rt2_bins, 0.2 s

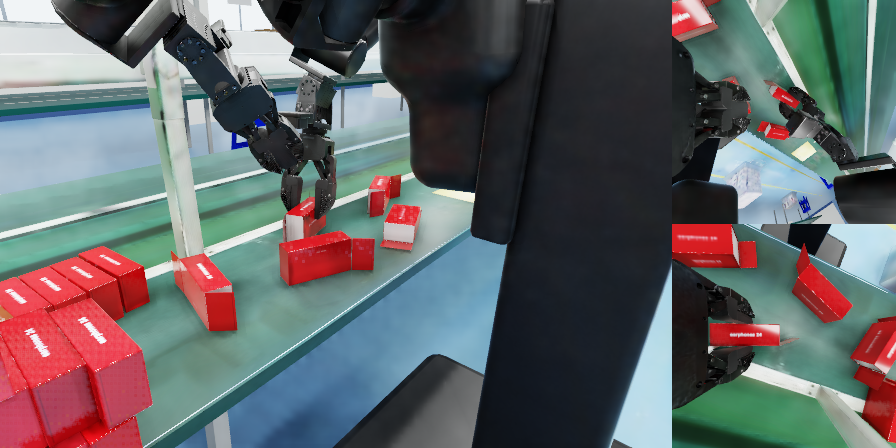R 321 -26 50, -9 23 -97, 94 35 0, 40. L 232 107 203, 2 -65 -76, -61 -61 50, 0. Camera -286 584 375, 60 -70 -38, -76 -65 1

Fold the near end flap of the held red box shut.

0 126 126 145 127 127 131 255 127 114 126 115 137 132 255
